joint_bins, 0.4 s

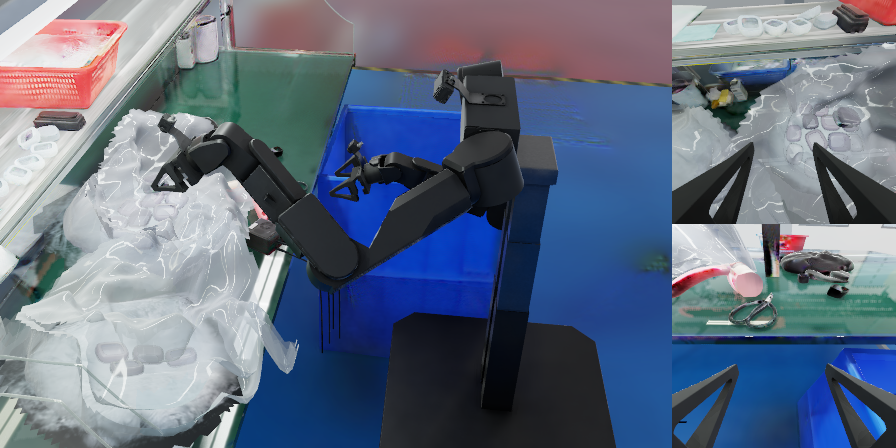R joints 15 5 -3 -123 -5 0 41, 368 -227 4, 92 0 -39, 1 -100 1, 99. L joints 69 -34 -39 82 45 21 -73, 646 282 299, 82 -4 -57, -7 -100 -4, 67. Camera 103 1563 1107, 12 -82 -56, -99 -15 0

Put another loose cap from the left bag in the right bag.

128 128 128 128 128 128 128 255 126 113 128 135 124 136 112 174
